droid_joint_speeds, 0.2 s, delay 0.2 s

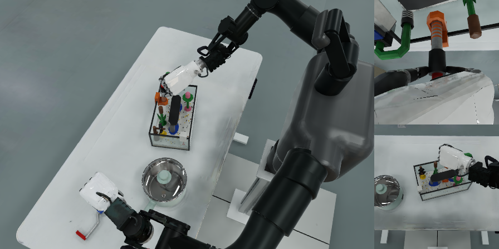R joints 103 -16 -43 83 -132 -16 -25, 497 -26 188, 67 1 -74, -1 100 1, 25, tips -30 101 192, -31 160 204, -32 117 142, -51 122 141, -69 129 139. L joints -31 60 -58 -73 101 -15 -17, 474 389 202, 26 -34 -90, 92 -19 34, 28, tips 12 99 199, 12 158 209, 20 115 147, 38 118 146, 56 125 146. Camera 148 525 1002, 21 -46 -86, -91 -41 0

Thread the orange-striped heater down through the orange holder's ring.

[-0.08, 0.04, -0.02, -0.05, -0.04, -0.01, -0.05, 1.00, 0.000, 0.000, 0.000, 0.000, 0.000, 0.000, 0.000, 0.000, 0.000, 0.000, 0.000, 0.000, 0.000, 0.000, 0.000, 0.00, 0.00, 0.00, 0.00, 0.00, 0.00, 0.00, 0.69, 0.000, 0.000, 0.000, 0.000, 0.000, 0.000, 0.000, 0.000, 0.000, 0.000, 0.000, 0.000, 0.000, 0.000, 0.000]
